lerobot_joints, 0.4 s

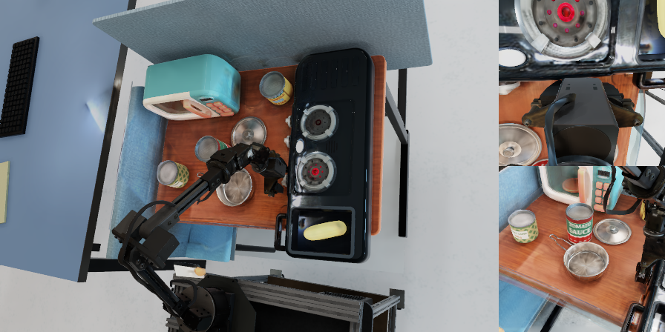R joints -19 29 12 -8 56 73, 300 -130 35, -15 -11 -98, -99 -2 15, 41. Camera 160 -499 892, 17 46 -87, 11 -89 -45
{"j1.pos": -19.5, "j2.pos": 28.8, "j3.pos": 11.5, "j4.pos": -8.0, "j5.pos": 55.9, "j6.pos": 73.3, "grip.pos": 79}

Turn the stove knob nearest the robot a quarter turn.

{"j1.pos": -16.2, "j2.pos": 39.0, "j3.pos": -1.7, "j4.pos": -11.9, "j5.pos": 73.2, "j6.pos": 74.9, "grip.pos": 37}
